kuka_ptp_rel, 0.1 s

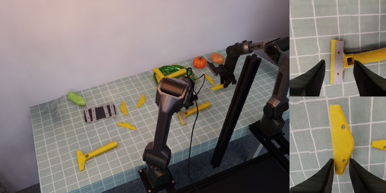R joints 3 102 -57 1 48 -80, 306 -269 59, 1 0 -100, 99 -12 1, 23. L joints -49 103 -58 5 35 -47, 247 34 60, 21 -12 -97, -13 -99 10, 44. Camera -459 557 1016, 64 -29 -71, -42 -91 0

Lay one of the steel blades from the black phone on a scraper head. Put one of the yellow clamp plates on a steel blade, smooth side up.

R: PTP_REL {A1 2.13, A2 -0.59, A3 0.59, A4 -0.27, A5 0.12, A6 3.89}
R: GRIP(18.4)
L: PTP_REL {A1 1.09, A2 0.98, A3 -2.17, A4 -0.56, A5 1.15, A6 1.46}
L: GRIP(44.1)
